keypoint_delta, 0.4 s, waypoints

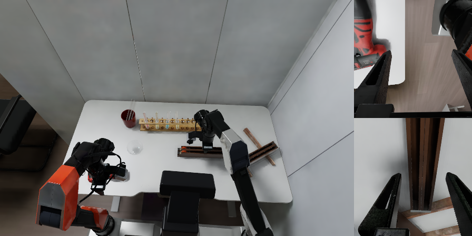R 157 947 462, -2 100 -1, 1 1 100, 50. L -290 859 241, -3 99 -15, 4 -15 -99, 70. Camera 1042, 1 83 56, 100 -1 0

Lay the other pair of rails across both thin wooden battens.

R484513501502501505505500496 L500500500500499496500501504
